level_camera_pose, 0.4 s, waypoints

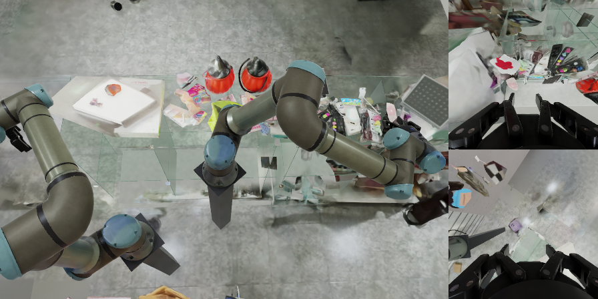R -715 1106 528, 0 100 0, -61 0 80, 88. L 660 1191 658, -1 57 82, -100 -1 0, 53. Camera 1390, 0 91 41, 100 0 0
R321776382500600500439500580088 L665798415499557582400499500053

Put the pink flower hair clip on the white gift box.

R321777382 L677807421500554584400500500054
